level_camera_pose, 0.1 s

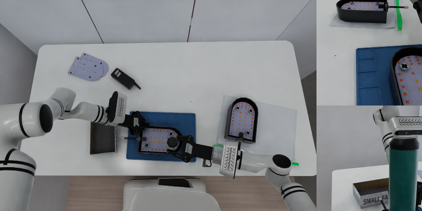R 26 726 71, -94 25 23, 23 -1 97, 32. L -72 801 156, 71 71 -4, -6 0 -100, 3. Camera 852, -3 96 29, 100 3 0
R507681268406525523523499597032 L482700289571571496494500400003

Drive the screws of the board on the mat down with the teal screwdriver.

R507683268406526523524499597000 L482700289571571496494500400000
